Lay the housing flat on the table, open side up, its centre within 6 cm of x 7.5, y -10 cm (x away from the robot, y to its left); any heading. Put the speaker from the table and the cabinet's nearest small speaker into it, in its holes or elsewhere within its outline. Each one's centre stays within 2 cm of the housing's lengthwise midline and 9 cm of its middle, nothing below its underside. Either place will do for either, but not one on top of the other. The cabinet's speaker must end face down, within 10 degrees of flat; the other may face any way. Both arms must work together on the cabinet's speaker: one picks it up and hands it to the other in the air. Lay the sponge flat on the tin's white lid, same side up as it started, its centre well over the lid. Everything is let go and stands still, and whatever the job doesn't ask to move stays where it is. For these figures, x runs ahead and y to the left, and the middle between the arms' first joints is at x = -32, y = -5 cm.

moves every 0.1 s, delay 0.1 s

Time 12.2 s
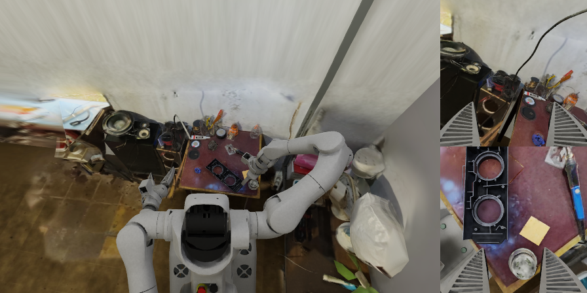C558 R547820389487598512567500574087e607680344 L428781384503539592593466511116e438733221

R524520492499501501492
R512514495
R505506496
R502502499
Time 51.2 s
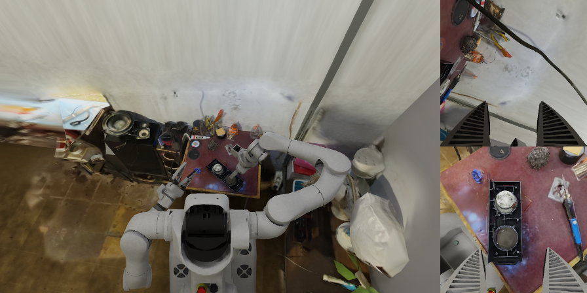C558 R528803393481597517568500573099e610708343 L464794395557480580450414513079e411767259

done
